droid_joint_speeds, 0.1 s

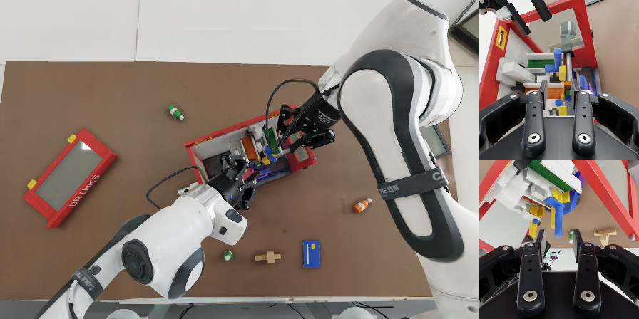R joints 22 31 -12 -60 34 74 36, 575 -103 286, -36 40 -84, -38 -89 -25, 35. L joints -100 -6 55 -130 -19 174 57, 522 -26 251, 48 -55 -68, -88 -32 -37, 33. Camera 451 20 890, 14 -2 -99, 0 -100 2

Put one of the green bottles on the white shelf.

[0.00, 0.00, 0.00, 0.00, 0.00, 0.00, 0.00, 0.61, -0.04, -0.01, 0.04, 0.00, -0.09, 0.00, 0.08, 0.62]
